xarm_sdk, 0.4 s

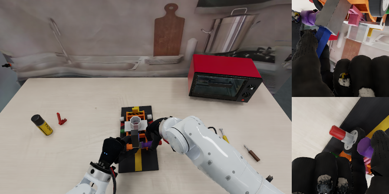R 390 -28 92, -42 42 -81, -90 -8 43, 22, tips -3 -138 192, 2 -172 187, -4 -127 90, 6 -125 86, 10 -127 69. L 369 27 137, 27 -85 -46, 92 8 38, 9, tips -14 149 186, -14 161 176, -11 134 94, -1 132 79, 10 126 67. Camera 93 -15 699, 68 1 -73, 0 -100 -2
right.set_servo_cartesian([389.5, -27.6, 91.5, 152.2, 24.0, -97.2])
right.set_gripper_position(207)
right.move_thumb(-3.1, -137.7, 191.8)
right.move_index(2.4, -171.8, 186.8)
right.move_middle(-3.7, -127.0, 90.3)
right.move_ring(6.4, -125.2, 85.7)
right.move_little(10.2, -126.8, 69.3)
left.set_servo_cartesian([369.4, 27.4, 136.9, 140.4, 53.1, 61.5])
left.set_gripper_position(88)
left.move_thumb(-14.3, 149.0, 185.9)
left.move_index(-14.3, 160.5, 175.9)
left.move_middle(-11.0, 133.8, 94.4)
left.move_ring(-1.4, 131.8, 79.4)
left.move_little(9.8, 125.8, 67.1)

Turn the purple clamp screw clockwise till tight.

right.set_servo_cartesian([391.0, -27.7, 91.4, 150.8, 23.6, -97.7])
right.set_gripper_position(303)
right.move_thumb(-3.4, -137.6, 191.9)
right.move_index(2.2, -172.1, 187.0)
right.move_middle(-3.8, -127.0, 90.2)
right.move_little(10.3, -126.7, 69.4)
left.set_servo_cartesian([369.7, 28.1, 136.0, 140.7, 53.1, 61.8])
left.set_gripper_position(0)
left.move_thumb(-14.9, 149.6, 185.7)
left.move_index(-14.5, 160.9, 176.1)
left.move_middle(-10.9, 133.8, 94.4)
